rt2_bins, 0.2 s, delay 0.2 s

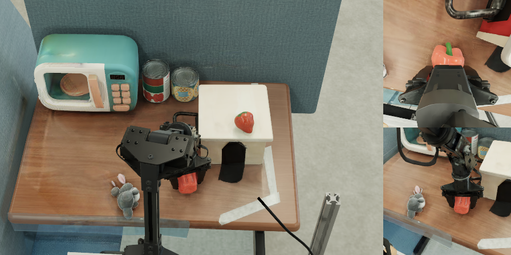R 251 -37 31, 2 -2 -100, 34 -94 3, 40. Camera -504 -103 1129, 63 5 -77, 8 -100 0

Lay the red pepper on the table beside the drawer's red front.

0 128 128 128 129 128 128 0
